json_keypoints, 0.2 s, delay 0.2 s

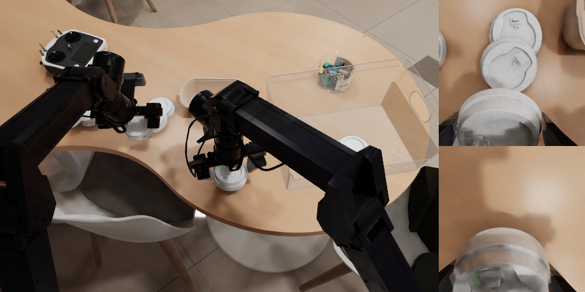R 375 11 36, 1 0 -100, 23 -97 0, 82. L 506 236 63, 34 -13 -93, -10 -99 10, 80. Camera 2 2 699, 56 4 -83, 1 -100 -5
{"right": {"points": [373.1, 10.5, 155.6, 363.2, 60.5, 35.6, 386.4, -38.7, 35.6]}, "left": {"points": [465.0, 251.9, 174.9, 501.1, 186.7, 68.3, 510.9, 285.9, 58.0]}}

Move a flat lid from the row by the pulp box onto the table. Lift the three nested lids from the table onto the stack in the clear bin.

{"right": {"points": [369.0, 8.1, 177.5, 363.0, 52.3, 58.1, 382.7, -31.6, 57.1]}, "left": {"points": [465.1, 251.9, 175.2, 501.9, 193.6, 67.9, 510.3, 279.0, 59.1]}}
